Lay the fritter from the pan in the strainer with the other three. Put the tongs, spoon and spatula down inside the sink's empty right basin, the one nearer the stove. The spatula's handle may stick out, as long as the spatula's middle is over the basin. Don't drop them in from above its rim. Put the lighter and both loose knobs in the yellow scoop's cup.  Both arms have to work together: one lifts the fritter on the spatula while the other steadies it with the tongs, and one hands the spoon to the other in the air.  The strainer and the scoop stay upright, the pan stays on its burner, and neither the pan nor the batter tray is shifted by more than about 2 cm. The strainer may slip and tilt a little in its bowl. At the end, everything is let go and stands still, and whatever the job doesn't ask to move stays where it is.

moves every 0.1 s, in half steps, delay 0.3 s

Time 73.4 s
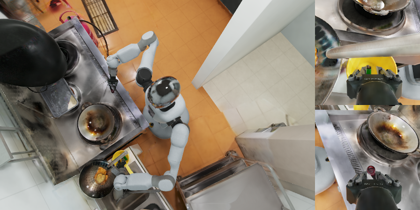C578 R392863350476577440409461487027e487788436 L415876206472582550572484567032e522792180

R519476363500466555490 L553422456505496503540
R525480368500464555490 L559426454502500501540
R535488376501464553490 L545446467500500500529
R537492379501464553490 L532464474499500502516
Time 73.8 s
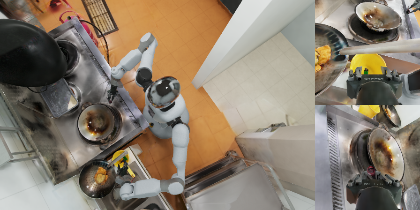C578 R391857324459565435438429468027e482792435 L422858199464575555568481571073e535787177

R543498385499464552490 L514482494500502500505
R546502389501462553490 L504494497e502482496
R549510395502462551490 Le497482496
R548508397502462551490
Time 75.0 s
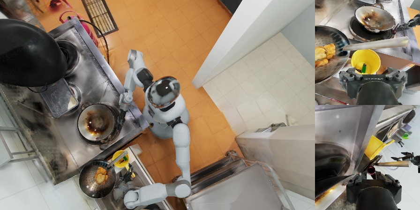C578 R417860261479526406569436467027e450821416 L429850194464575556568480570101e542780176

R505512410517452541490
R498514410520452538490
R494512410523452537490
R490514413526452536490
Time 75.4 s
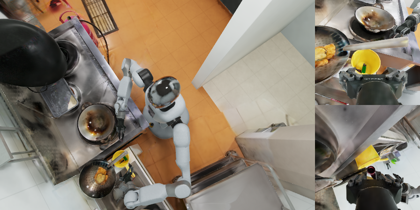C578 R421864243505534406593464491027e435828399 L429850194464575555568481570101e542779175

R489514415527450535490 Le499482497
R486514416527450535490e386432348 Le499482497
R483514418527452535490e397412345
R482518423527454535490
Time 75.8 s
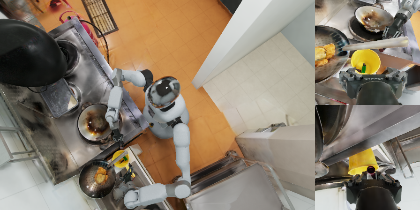C578 R421867227526554420597487522027e415825374 L429850194464575556568481570101e541778175

R486514438520466526490
R488510455515476519490e465424404
R489508478508488511490e476446451
R487502491503496506490
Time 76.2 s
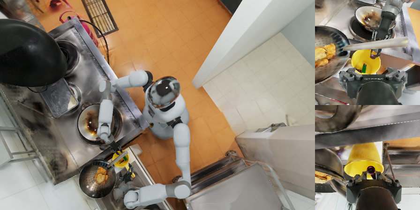C578 R419870213535573441586500551027e399812348 L429850194464575555568481570101e541776175

R496504500
hold
hold
hold
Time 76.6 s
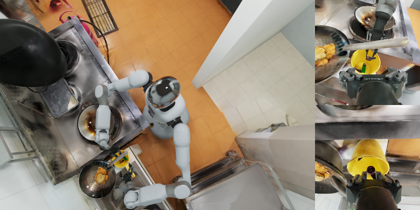C578 R418871210534576445583502555027e396805339 L429850194464575556568481570101e541776175

hold
hold
hold
R500522491503504504490
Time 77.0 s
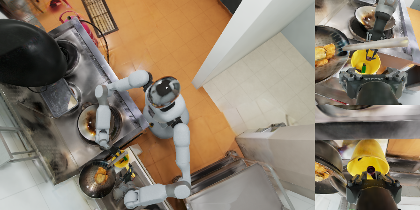C578 R418871210534576445583502555027e396805338 L429850194464575555568481570101e541776175

R501542480504508505490
R510564473508510506490
R509578471510512507490e514504448
R511570474509510505490e512496452
R503558481508506506490
R499546481506506506490
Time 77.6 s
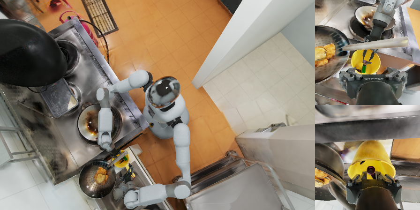C578 R419881204527580446587503549027e399807333 L429850194464575555568481570101e541776175

R504544484505506503490
R504528493504504502514
R502512501502502501511e495488493
R498482512499498497509e480470512
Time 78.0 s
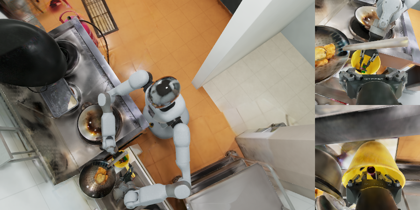C578 R420891200522583449589505545027e401807326 L429850194464575555568481570101e541776175

R490458522495492497500
R485426533491488495500
R489410542489486492500
R489400551489488492500
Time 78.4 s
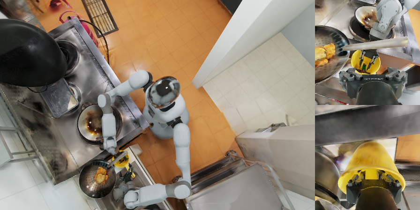C578 R420888202524582448588504547036e399804327 L429850194464575555568481570101e541776175

R489402562490490493500e463440578
R494410579495494497540e466438589
R495424595499496502540
R503446579500498500540
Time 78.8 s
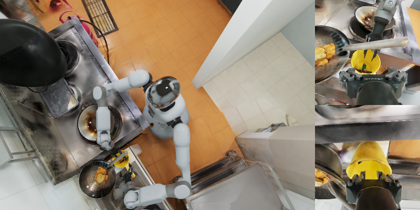C578 R418870212534576445584501554036e393796340 L429850194464575555568481570101e541776175

R504460556498500499538
R504476527497498501526
R500490509499500502514e495482509
Re496486498
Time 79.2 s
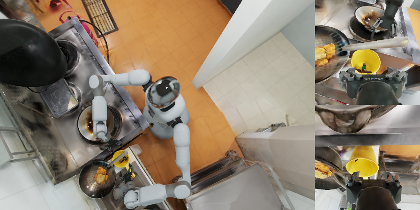C578 R417859227534576445584502555088e389788354 L429850194464575555568481570101e541776175

hold
hold
hold
hold
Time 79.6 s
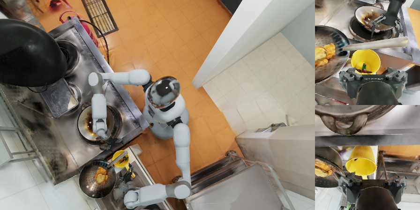C578 R417858228534576445584503555102e389786357 L429850194464575555568481570101e541776175

hold
hold
hold
hold
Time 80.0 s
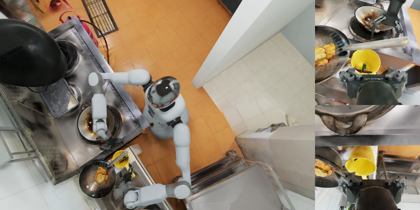C578 R417858228534576445584503555102e389786357 L429850194464575555568481570101e541776175

hold
hold
hold
hold
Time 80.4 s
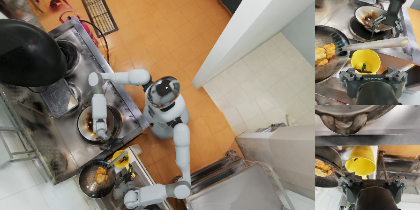C578 R417858228534576445584503555102e389786357 L429850194464575555568481570101e541776175

hold
hold
hold
hold
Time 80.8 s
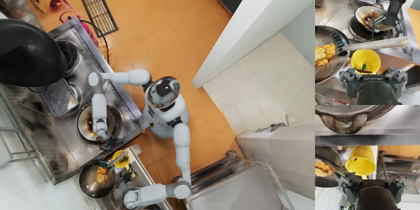C578 R417858228534576445584503555102e389786357 L429850194464575555568481570101e541776175

done
